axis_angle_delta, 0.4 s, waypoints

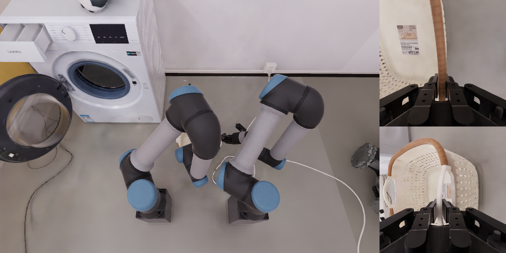R 419 -135 163, 22 74 -63, -8 -64 -77, 7. L 327 42 150, 20 22 -96, -98 11 -18, 8. Camera -153 42 1373, 48 2 -87, 1 -100 -1

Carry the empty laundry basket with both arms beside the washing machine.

right position: 0.1 0.0 0.1; gripper: 4.6
left position: 0.0 0.0 0.0; rotation: -0.04 1.00 -0.01 0.4; gripper: 3.8
